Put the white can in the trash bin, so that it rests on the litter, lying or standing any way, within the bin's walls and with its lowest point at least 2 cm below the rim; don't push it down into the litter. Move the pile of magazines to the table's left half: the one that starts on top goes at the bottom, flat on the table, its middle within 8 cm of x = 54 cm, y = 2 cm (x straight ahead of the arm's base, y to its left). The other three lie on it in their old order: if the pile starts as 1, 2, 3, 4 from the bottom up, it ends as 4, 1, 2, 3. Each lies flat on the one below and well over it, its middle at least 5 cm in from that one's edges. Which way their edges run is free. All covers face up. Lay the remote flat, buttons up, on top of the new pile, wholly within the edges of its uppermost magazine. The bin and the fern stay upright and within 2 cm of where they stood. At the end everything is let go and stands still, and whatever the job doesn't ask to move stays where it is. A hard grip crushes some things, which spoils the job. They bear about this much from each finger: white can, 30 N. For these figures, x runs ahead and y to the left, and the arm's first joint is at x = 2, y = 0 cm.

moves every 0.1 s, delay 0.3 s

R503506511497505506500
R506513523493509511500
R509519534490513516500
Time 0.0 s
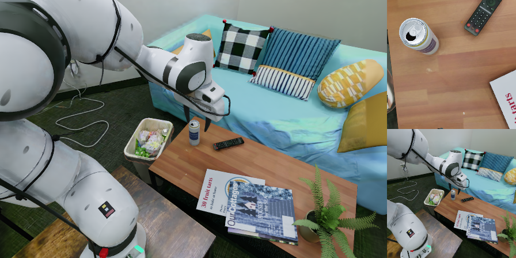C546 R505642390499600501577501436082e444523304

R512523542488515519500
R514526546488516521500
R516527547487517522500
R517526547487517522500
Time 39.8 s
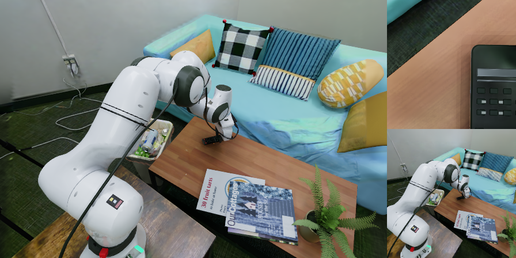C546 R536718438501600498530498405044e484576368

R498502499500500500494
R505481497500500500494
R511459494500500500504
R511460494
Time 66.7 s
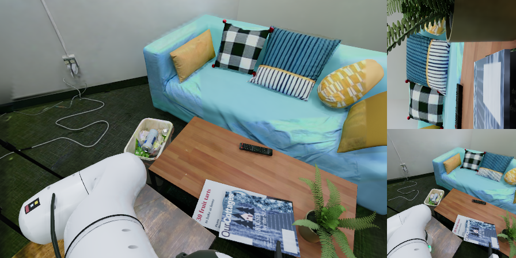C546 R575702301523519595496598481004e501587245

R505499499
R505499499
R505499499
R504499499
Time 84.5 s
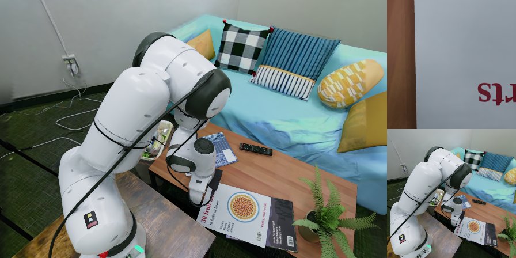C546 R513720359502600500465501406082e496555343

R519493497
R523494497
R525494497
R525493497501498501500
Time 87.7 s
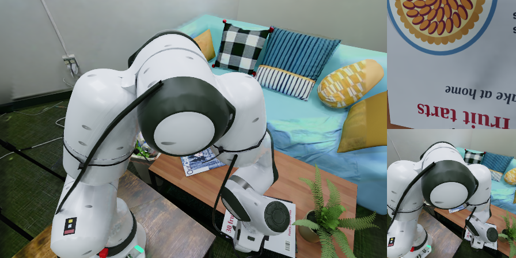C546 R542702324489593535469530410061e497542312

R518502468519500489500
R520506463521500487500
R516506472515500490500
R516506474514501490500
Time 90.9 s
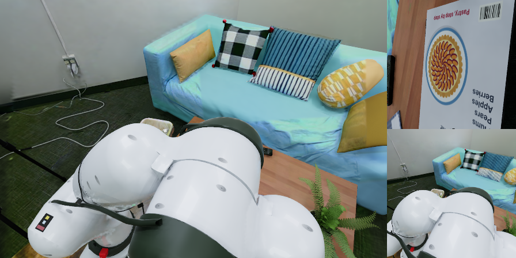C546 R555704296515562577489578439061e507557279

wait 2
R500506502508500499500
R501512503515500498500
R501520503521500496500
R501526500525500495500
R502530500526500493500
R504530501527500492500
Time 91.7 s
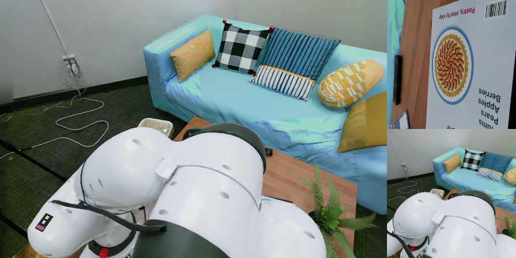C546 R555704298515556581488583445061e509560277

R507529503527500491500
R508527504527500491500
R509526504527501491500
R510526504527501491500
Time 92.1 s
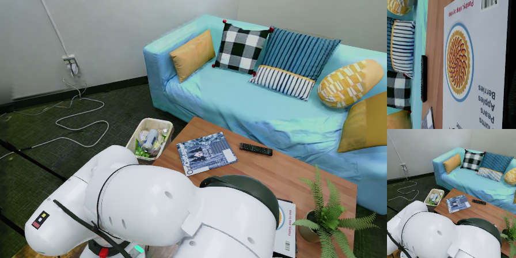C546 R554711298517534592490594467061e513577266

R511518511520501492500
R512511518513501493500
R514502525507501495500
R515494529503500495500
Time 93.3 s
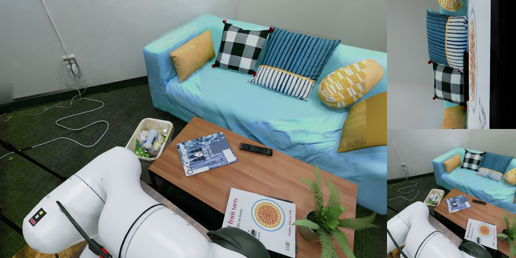C546 R558720314516499599497600502054e514607258

R506498502497504498486
R505499502497504498489
R505499502498504499489
R505499502499503500490
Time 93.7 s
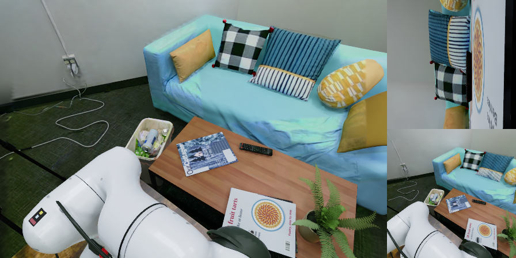C546 R558719314516498599498600502011e514606258

R504485503494503501490
R503471504489502502490
R502458504485501503490
R501447504483500504490
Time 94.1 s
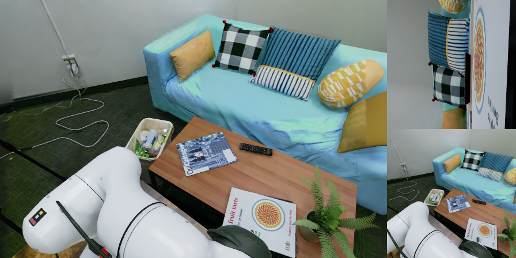C546 R558719314518500598500600500010e514603258

R500454503487500503490
R499463503492499502490
R497473503
R497479503
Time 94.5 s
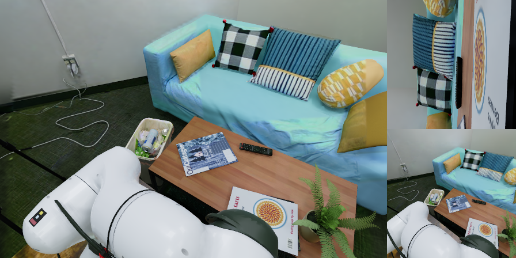C546 R559712315520513597497599487010e514590261

R498483502504500499490
R500483502505500499490
R501484501504499498490
R502485500504499498490
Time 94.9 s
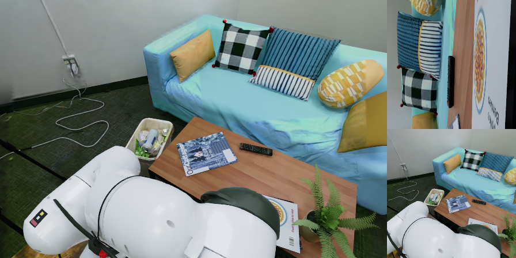C546 R558708316519522596495598479010e513580264

R502488500503499498490
R501492500
R500497500
hold
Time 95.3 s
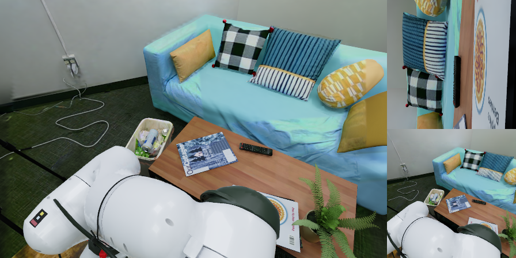C546 R558706316519519596495598482010e513579264

R498502501
R498502501
R498502500
R499502500
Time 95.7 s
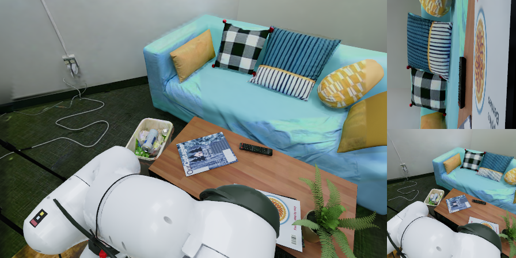C546 R559704316519517597496598483010e513578264

R499502500
R499502500
R494497514498497500490
R489492527497495500490
R484488537495493500490
R483484544493493500490
R483481546492493500490
R484480544491494500490
R484481543492495499490
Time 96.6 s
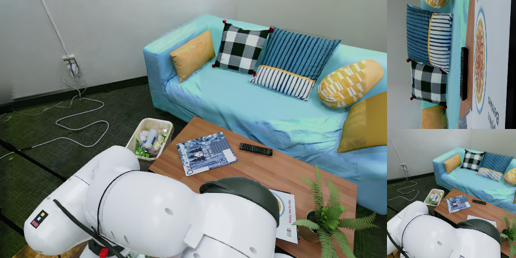C546 R555703322514518597496598483010e514576268

R483482542492495499490
R483484541492495499490
R482487541492495499490
R482488541493495499490
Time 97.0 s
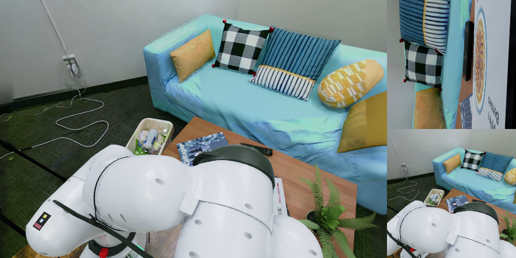C546 R550698336505523597497597477010e514568276

R481489542493495498490
R488492529494497498490
R488494529495497498490
R487495530495497498490
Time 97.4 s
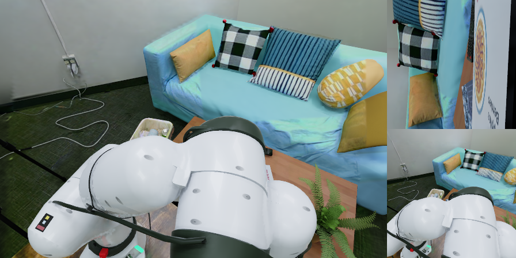C546 R543694349497527596499596473010e513562283

R485495535495496498490
R488496529495497498490
R487497532495496498490
R486497534495496497490
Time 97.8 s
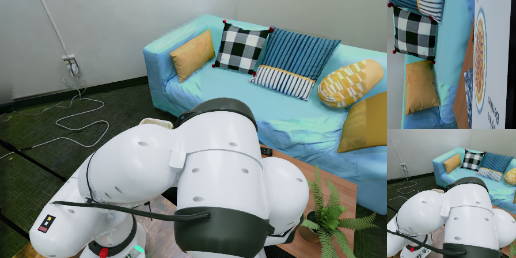C546 R537693359491530595501595470010e512559289

R484497538496495497490
R488497531496496497490
R486497532496496497490
R486497533496495497490
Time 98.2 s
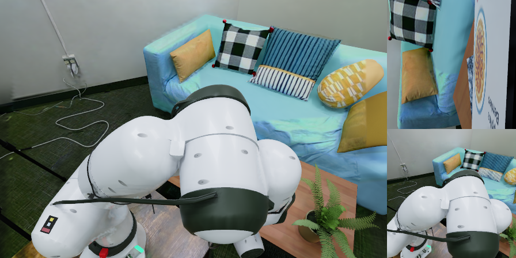C546 R531692369485532594503595468010e512557294

R484497538496495497490
R488497531496496497490
R487498533496496497490
R487497535496495497490
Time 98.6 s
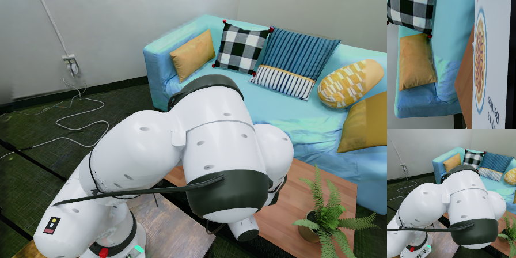C546 R524692379479534592506594467010e512557300

R485497539496495498490e494494527
R490497532496496498490
R493508530495497497490
R497519528493499497490
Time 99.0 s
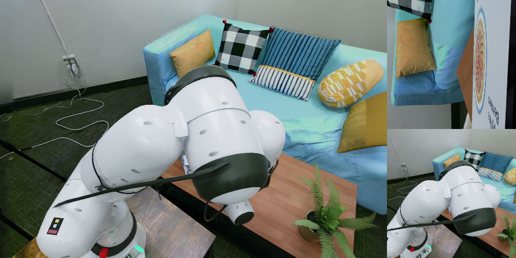C546 R518692388473535589509594466010e511556306

R504521520494501497490
R507520515496502498490
R510515510498503499490
R512511508500503499490
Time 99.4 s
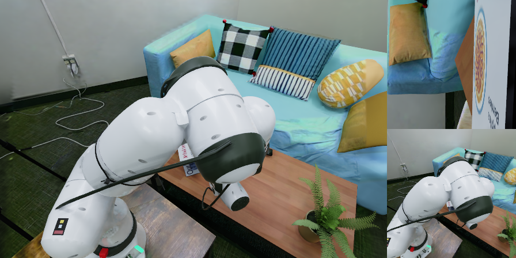C546 R512694396468540586512592462010e511557312

R512508507500503499540
R512507506500503498540
R512508503497503498540
R512509500495503497540
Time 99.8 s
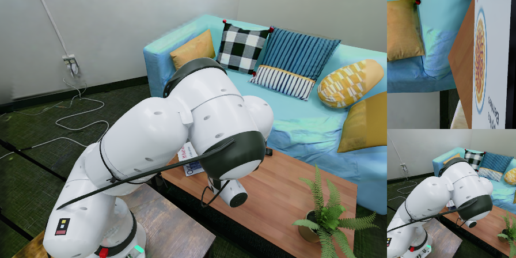C546 R511697398467541585513591460015e512558314

R512512496491503496528
R511514493488502495512
R509514492486502495500
R508513493485501495500
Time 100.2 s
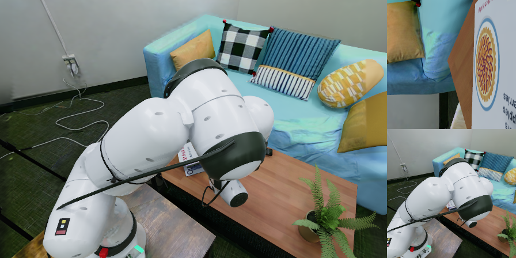C546 R512698398469542585514591460075e512558315

R506513494484501495500
R505513495484501495500
R505515496484502496500
R504516497484502496500
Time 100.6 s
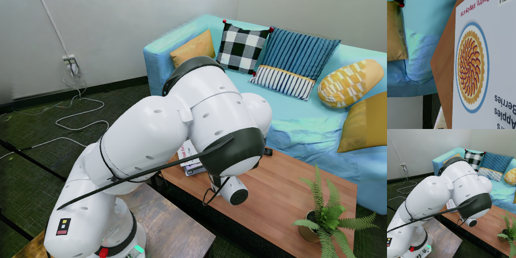C546 R514702396471551581517586452082e511558316

R506512492485502497500
R508507488487502497500
R511497481484503496500
R513489476481503495500
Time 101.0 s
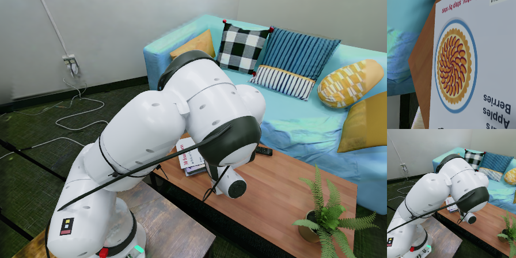C546 R514706394473562574522579442082e509557320

R512473475476503493500
R511459476473502492500
R518457488472505493500
R526461500473509494500
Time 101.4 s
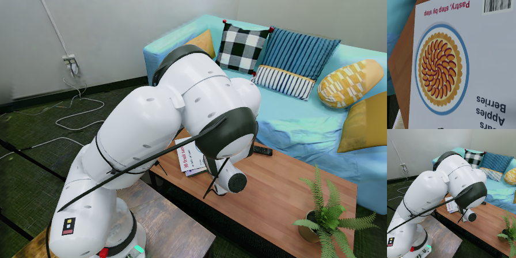C546 R517707391477571567524571433082e506554322

R524472503480510495500
R529484508483512497500
R535494509484514498500
R543499512484516498500
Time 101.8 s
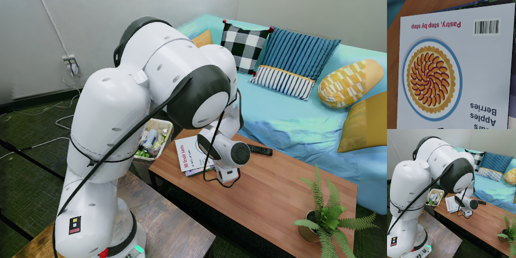C546 R522696390482585549525553419082e493543326

R548499520485517497495
R550498526486517497495
R550500529486517497500
R549502530487517497500
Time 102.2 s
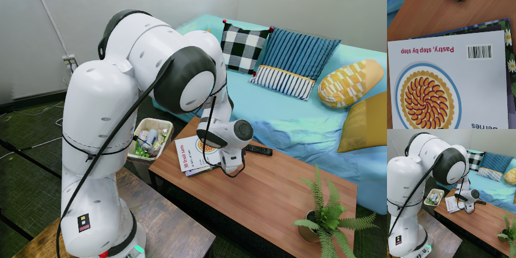C546 R530692394486591538516540410081e487541331

R549504530487517498500
R550505530487516498500
R551506530487516498500
R552506531486516497500
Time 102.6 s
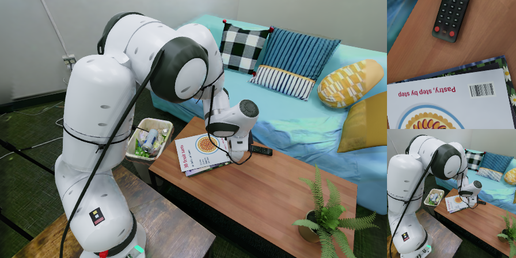C546 R541688402492596527502527404078e485542338

R550507530487515497500
R541509525490512497500
R537510522491510497494
R533510518492509497494
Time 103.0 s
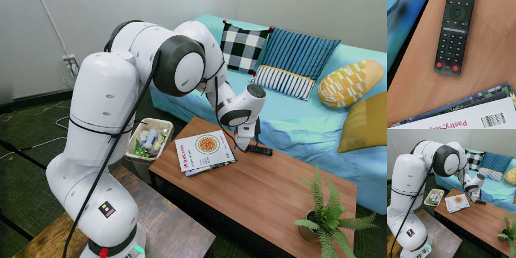C546 R552686409495599516488515402078e484547346

R531509517492508497500
R528508516493507497500
R525508515494506497500
R522508513495505497500
